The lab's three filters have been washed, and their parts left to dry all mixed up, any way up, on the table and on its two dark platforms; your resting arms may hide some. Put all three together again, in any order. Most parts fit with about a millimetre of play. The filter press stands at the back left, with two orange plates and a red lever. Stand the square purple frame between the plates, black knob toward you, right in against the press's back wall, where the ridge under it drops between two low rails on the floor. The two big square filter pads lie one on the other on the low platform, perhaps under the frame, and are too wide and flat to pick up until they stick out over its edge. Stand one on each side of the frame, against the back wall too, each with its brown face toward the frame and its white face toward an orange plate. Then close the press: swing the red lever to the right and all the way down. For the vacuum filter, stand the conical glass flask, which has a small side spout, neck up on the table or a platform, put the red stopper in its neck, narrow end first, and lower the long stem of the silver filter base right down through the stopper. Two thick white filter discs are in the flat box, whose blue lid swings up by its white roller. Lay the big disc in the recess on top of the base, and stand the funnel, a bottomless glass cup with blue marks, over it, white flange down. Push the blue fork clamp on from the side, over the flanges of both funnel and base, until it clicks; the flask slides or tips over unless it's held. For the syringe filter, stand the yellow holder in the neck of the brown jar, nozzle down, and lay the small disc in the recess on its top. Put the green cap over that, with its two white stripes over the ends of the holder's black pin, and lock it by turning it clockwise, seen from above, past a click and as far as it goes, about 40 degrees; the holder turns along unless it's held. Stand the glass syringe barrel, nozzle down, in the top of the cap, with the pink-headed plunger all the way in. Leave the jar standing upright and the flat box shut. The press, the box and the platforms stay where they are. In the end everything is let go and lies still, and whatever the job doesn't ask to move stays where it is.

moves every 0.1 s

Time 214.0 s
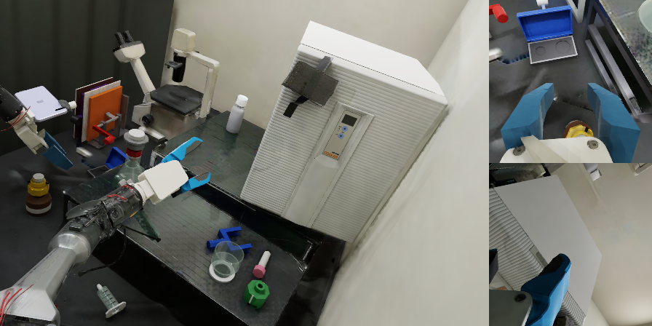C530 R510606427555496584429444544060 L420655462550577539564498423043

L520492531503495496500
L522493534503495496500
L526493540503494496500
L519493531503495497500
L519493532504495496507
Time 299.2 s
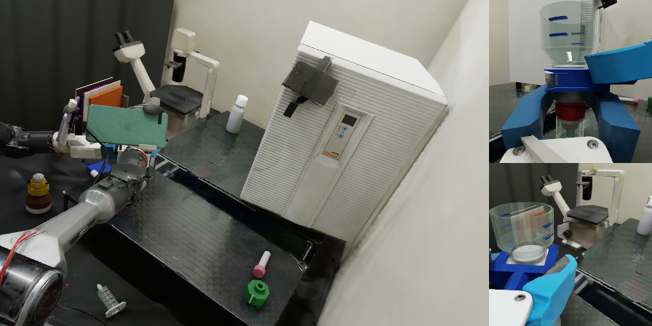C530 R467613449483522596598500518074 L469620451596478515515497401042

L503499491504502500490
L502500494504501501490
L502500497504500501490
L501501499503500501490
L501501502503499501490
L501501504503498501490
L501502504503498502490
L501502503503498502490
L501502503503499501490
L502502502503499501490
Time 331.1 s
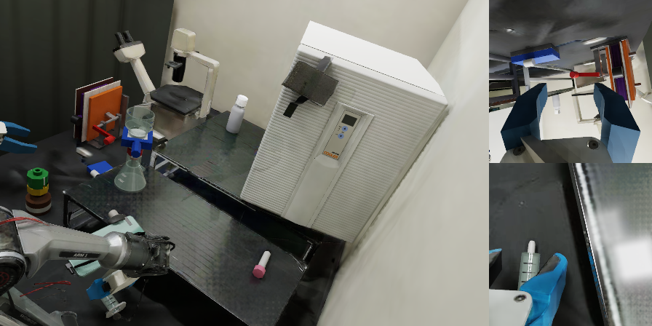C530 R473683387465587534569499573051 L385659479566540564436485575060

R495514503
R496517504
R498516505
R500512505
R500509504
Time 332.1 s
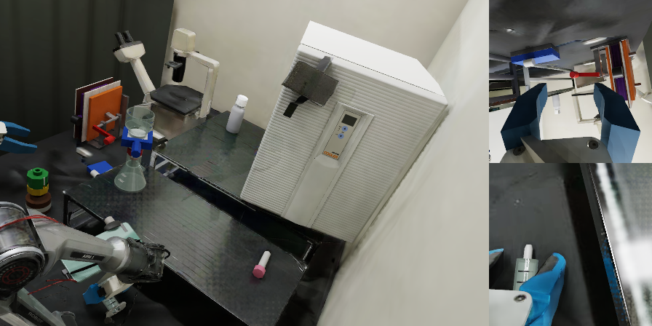C530 R471690388465587534569499573047 L385659479566540564436485575060

hold
hold
hold
R500500500500500500460
R500500500500500500460
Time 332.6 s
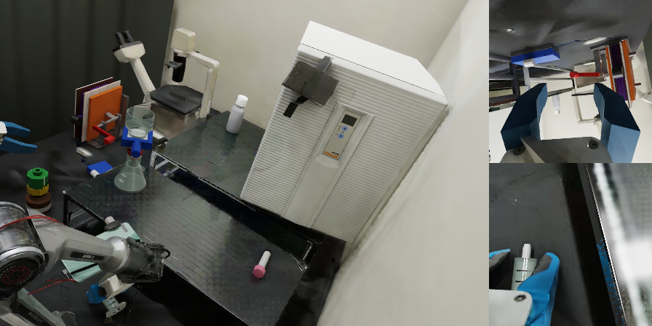C530 R471690388465587534569499573028 L385659479566540564436485575060

R500500500500500500468
R500500500500500500477
R500500500500500500477
R500500500500500500477
R500490500
R500480500
R491464507502494496490
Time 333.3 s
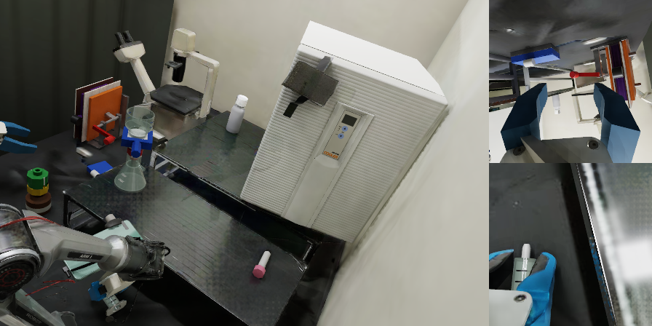C530 R471687389466587535569498573024 L385659479566540564436485575060

R482453512504488492490
R469446516508483489490
R461442517511480487490
R458439515514477485490
R459437514517475484490
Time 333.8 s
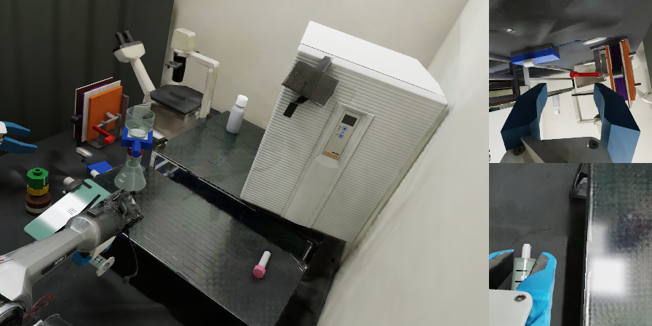C530 R456665395469587537542477588024 L385659479566540564436485575060

R471436521519472479490
R482436528521471475490
R497443543523472469490
R507452554524474465490
R510463564524475462490
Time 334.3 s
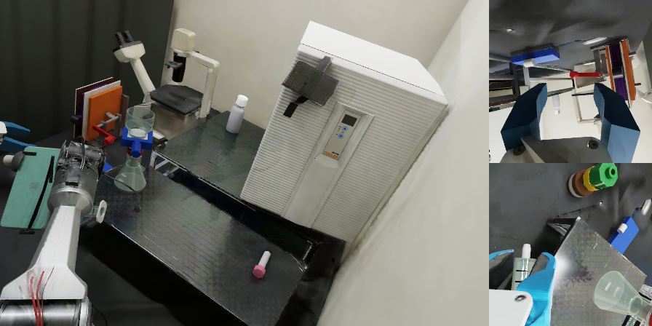C530 R448645408482585549488449585024 L385659479566540564436485575060

R510468569524475461490
R501471571525474461490
R492471570525472462490
R478474566525470463490
R468475561525468464490
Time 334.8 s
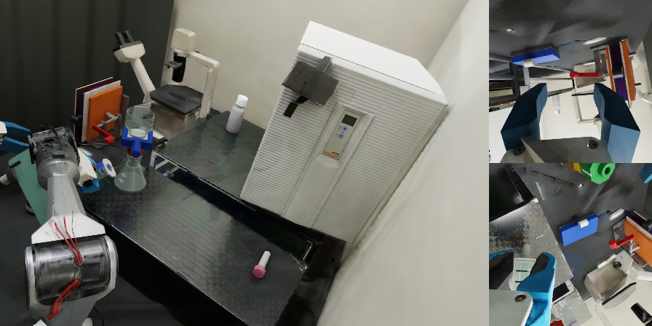C530 R445641433500573568432450554024 L385659479566540564436485575060

R455479553524466465490
R445484545522464466490
R435493533520463467490
R429498523519462469490
R432503512517465473490
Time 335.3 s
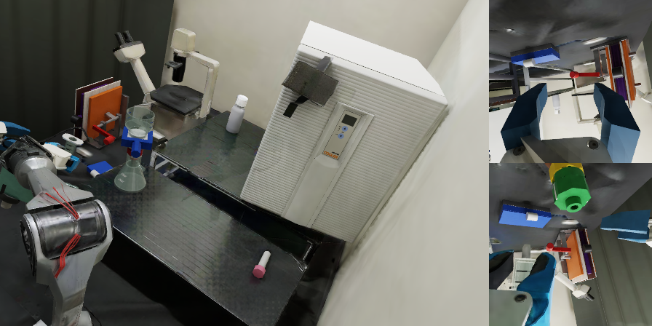C530 R422643447490556582402480501024 L385659479566540564436485575060

R436506505515468478490
R454508502511477485490
R469509501508484490490
R485508501505492496490
R493508502504496498490
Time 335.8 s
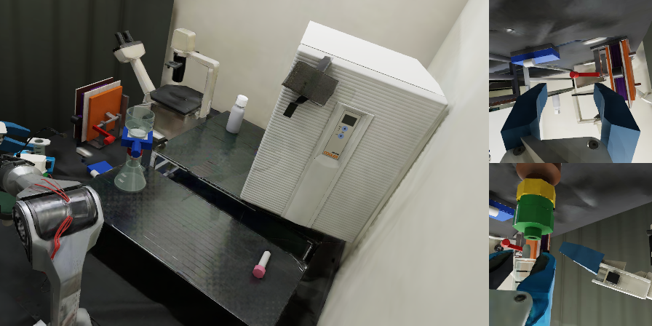C530 R408650447478551583403499474024 L385659479566540564436485575060

R496502502503498500490
R497496502
R497492502
R497492501
R498493501
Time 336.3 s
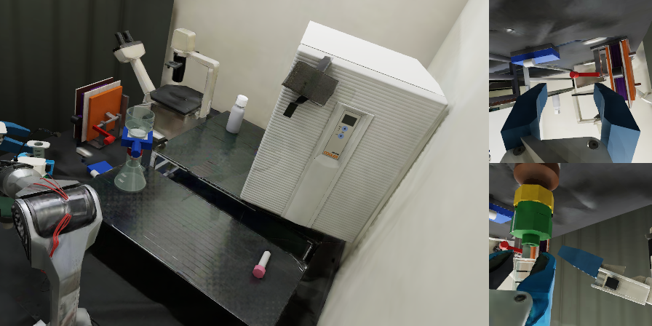C530 R408652447477551583403499474024 L385659479566540564436485575060

R498493502
R498493501
R499494501
R499495501
R499496501
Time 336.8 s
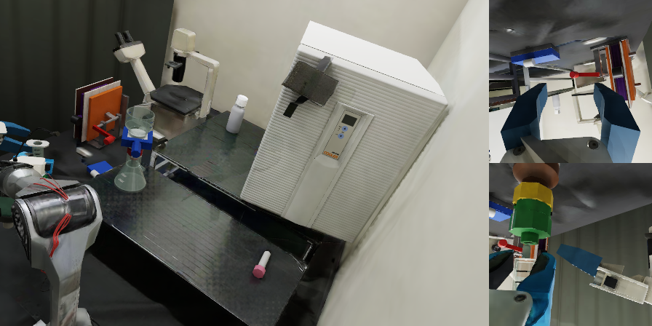C530 R407651447476550583404500473024 L385659479566540564436485575060

R500496500
R500496500
R500497500
R500498500
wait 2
R499501500
R498502499499500502490
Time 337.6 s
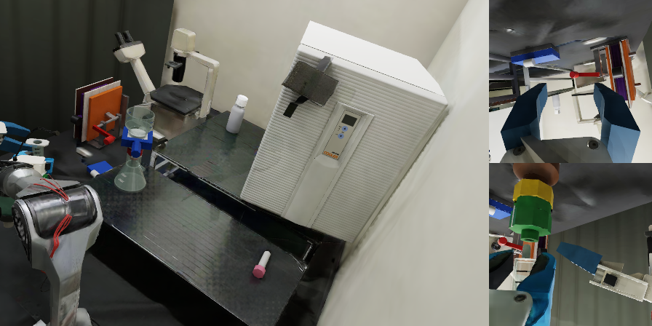C530 R407650447476549584404499473024 L385659479566540564436485575060

R498502499
R499503499
R500502499
R500503499
R501503499
R501503500
R501502500
R501502499
R501502500
R501502500
R500502500
R501502500
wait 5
R500503500
R500505500
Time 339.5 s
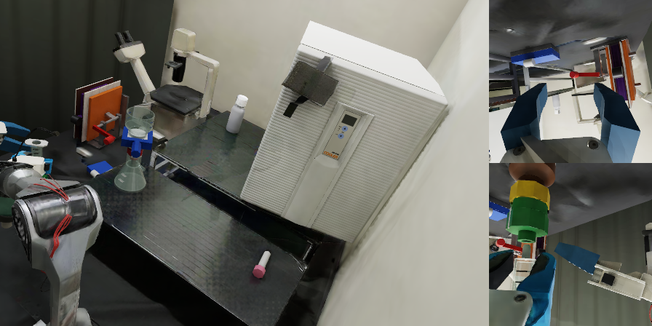C530 R407651447475550583404498472024 L385659479566540564436485575060

R500506500
R500507501
R500509501
R500510501
R500508501
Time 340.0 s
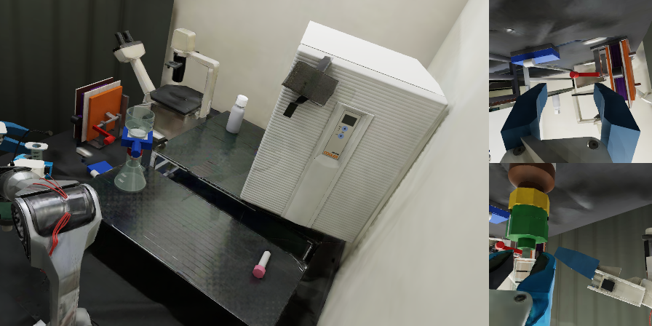C530 R407653447475549583404498472024 L385659479566540564436485575060

R501507501
R501508501
R500507501
R500509501
R500509501
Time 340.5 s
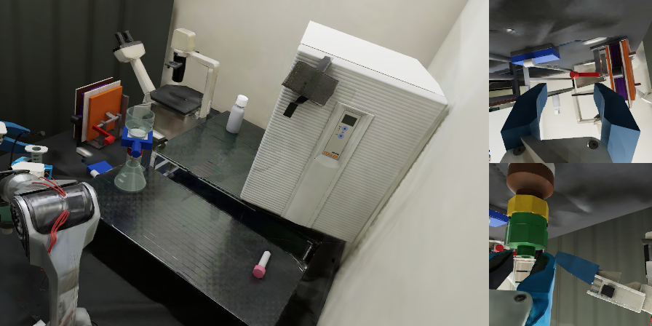C530 R406656447474549583404498472023 L385659479566540564436485575060

R500508501
R499505501
R499504500
R500505500
R500505500
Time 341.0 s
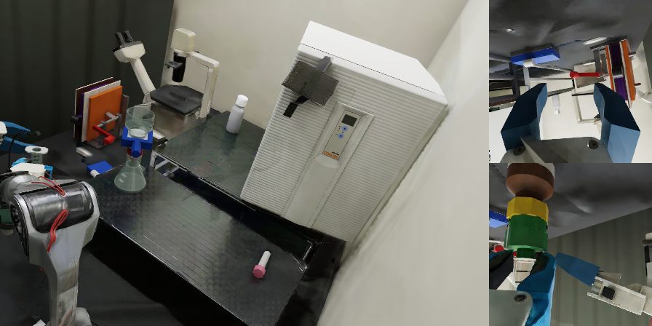C530 R406656447474549583404497472023 L385659479566540564436485575060

R500505500
R500505500
R500504499
R500504499
R500504499
R500504499
R500503499
R500503500
R500503500
R500500500
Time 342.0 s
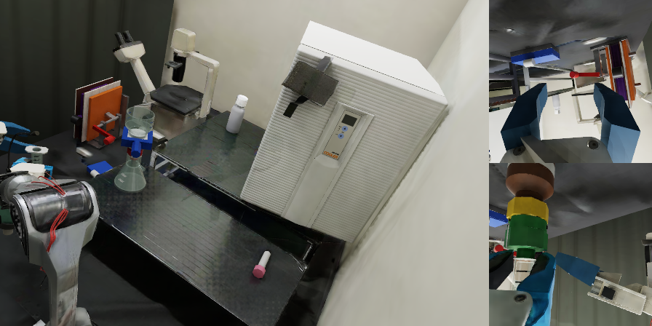C530 R406656447474549583404497472023 L385659479566540564436485575060

hold
hold
hold
hold
hold
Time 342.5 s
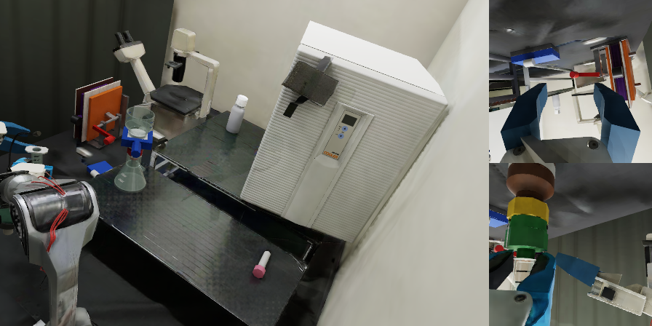C530 R406656447474549583404498472023 L385659479566540564436485575060

R501498500
R501495499
R501496499
R500496499
R501496499501500501516
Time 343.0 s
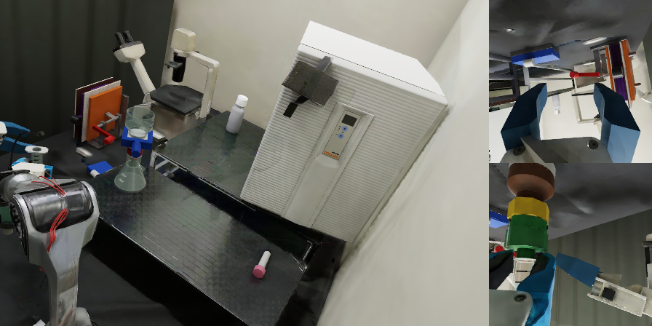C530 R406656447475550583404498472024 L385659479566540564436485575060

R501496499501500501516
R501496499501500501513
R500491500
R499491501
R499492500
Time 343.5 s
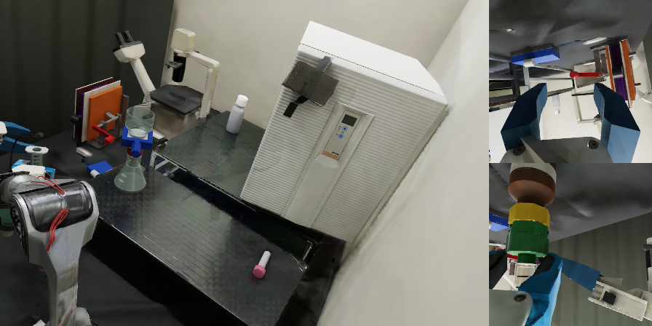C530 R407658447475551583404498472038 L385659479566540564436485575060

R499492500
R500494500
R500497500
R502494493
R504491485
